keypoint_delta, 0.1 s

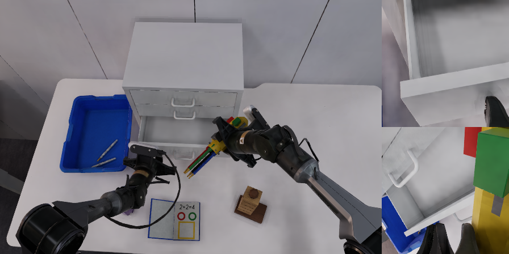R 60 746 338, -44 81 38, 60 58 -55, 44. L -143 863 353, 18 59 79, 98 0 -22, 19. Camera 1014, -3 89 46, 100 4 0

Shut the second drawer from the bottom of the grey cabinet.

R499500500527526475475475524 L503498557506500499497500502
